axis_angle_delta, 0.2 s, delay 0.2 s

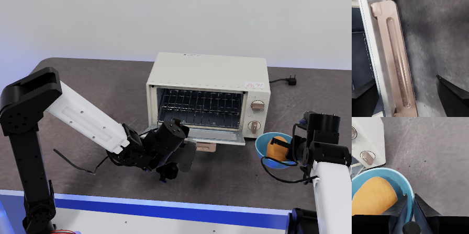R 225 -315 130, 79 -2 -61, -20 -95 -23, 9. L 267 -7 80, 81 -32 -50, -45 20 -87, 70. Camera -485 -78 734, 80 9 -59, 11 -99 0

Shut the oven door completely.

right position: 0.1 0.1 0.2; rotation: 0.23 -0.95 0.23 0.7; gripper: 0.0
left position: -2.1 3.0 -3.1; rotation: 0.35 0.94 0.06 10.8; gripper: 7.0
